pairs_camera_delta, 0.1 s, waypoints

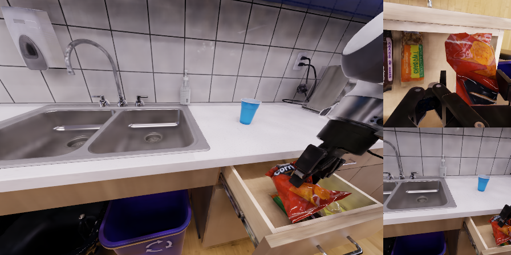R 278 142 306, -40 87 29, -86 -26 -43, 63. Camera 441, 5 -89 -46

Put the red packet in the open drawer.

position x=-21 y=+48 z=+44 rotation rx=-0.8 ry=+0.4 rz=+1.5 grip=+1
